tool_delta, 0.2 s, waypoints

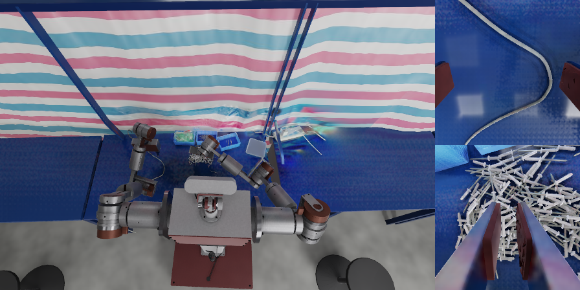R -104 1356 686, -11 89 44, 96 20 -17, 11. L -422 1314 654, -1 100 -2, 100 0 -5, 84. Camera 1421, 1 88 48, 100 -1 0

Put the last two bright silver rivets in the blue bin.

R497498505500500500499 L500500500
